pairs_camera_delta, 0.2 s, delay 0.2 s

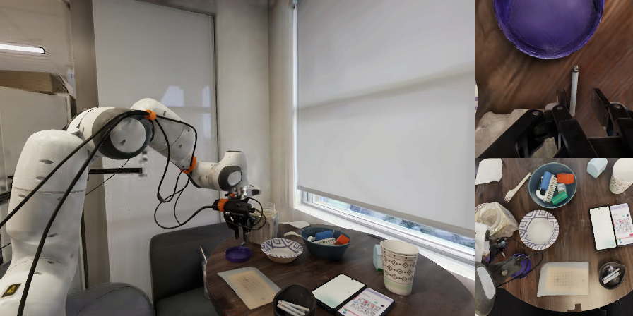R 16 313 921, 8 98 19, -89 -1 45, 32. Camera 411, -2 -100 -7

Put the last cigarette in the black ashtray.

position x=+0 y=+23 z=+1 rotation rx=+0.1 ry=+0.2 rz=+0.1 grip=-1
